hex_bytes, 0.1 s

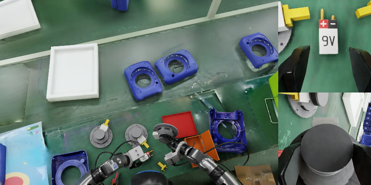R 117 1023 233, -67 53 52, -38 -85 37, 52. L -3 1103 161, 58 78 23, 44 -6 -90, 46. Camera 1167, 0 91 42, 100 0 0

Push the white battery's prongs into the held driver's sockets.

800800800800800800DEC7F480882581B7EE7F66B6
